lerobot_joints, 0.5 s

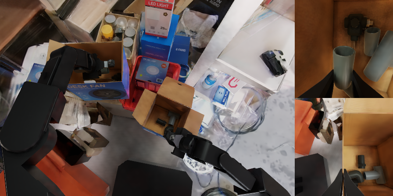R joints -45 27 57 -107 -57 13 64, 388 18 306, 19 66 -72, 97 -26 1, 2. L joints 89 -31 -107 28 44 -66 -23, 629 364 309, 24 -7 -97, -94 -26 -22, 27. Camera 349 86 976, 27 5 -96, 17 -99 0
{"right_j1.pos": -44.9, "right_j2.pos": 26.7, "right_j3.pos": 57.2, "right_j4.pos": -106.9, "right_j5.pos": -56.6, "right_j6.pos": 13.1, "right_j7.pos": 63.6, "right_grip.pos": 2, "left_j1.pos": 89.3, "left_j2.pos": -31.5, "left_j3.pos": -106.7, "left_j4.pos": 27.8, "left_j5.pos": 44.1, "left_j6.pos": -66.2, "left_j7.pos": -22.5, "left_grip.pos": 27}

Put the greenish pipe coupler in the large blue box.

{"right_j1.pos": -44.9, "right_j2.pos": 26.7, "right_j3.pos": 57.3, "right_j4.pos": -106.9, "right_j5.pos": -56.6, "right_j6.pos": 13.0, "right_j7.pos": 63.6, "right_grip.pos": 0, "left_j1.pos": 84.6, "left_j2.pos": -28.4, "left_j3.pos": -103.9, "left_j4.pos": 20.8, "left_j5.pos": 35.8, "left_j6.pos": -64.7, "left_j7.pos": -11.9, "left_grip.pos": 0}
